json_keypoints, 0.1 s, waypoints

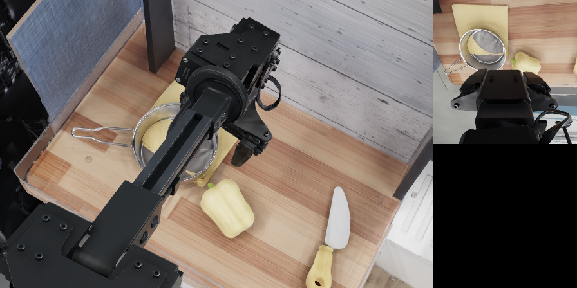R 341 55 112, -16 13 -98, -7 -99 -12, 51. Camera 72 -106 778, 36 21 -91, 52 -86 0
{"arm": {"points": [360.3, 39.8, 229.0, 342.9, 90.5, 115.9, 338.1, 20.2, 107.4]}}

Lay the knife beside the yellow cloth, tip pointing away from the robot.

{"arm": {"points": [355.4, 16.9, 230.0, 338.0, 66.7, 116.8, 333.3, -1.9, 108.5]}}
